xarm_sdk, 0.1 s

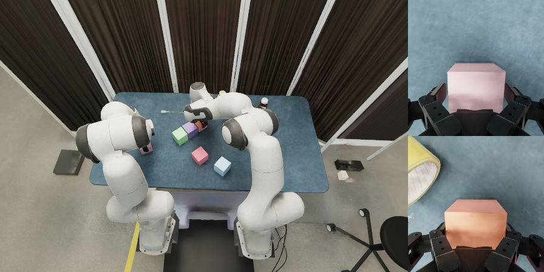R 601 57 47, -1 -1 -100, -77 -63 1, 68. L 428 380 50, -1 -1 -100, -91 -40 1, 85. Camera -195 -17 1216, 51 3 -86, 4 -100 -2
right.set_servo_cartesian([600.6, 57.4, 46.6, 179.3, 0.1, -50.6])
right.set_gripper_position(678)
left.set_servo_cartesian([428.2, 380.3, 49.8, 179.5, -0.2, -66.1])
left.set_gripper_position(849)

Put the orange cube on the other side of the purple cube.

right.set_servo_cartesian([600.8, 57.5, 46.2, 179.3, 0.2, -50.7])
right.set_gripper_position(848)
left.set_servo_cartesian([431.9, 382.2, 43.5, 179.8, 0.2, -66.5])
left.set_gripper_position(450)
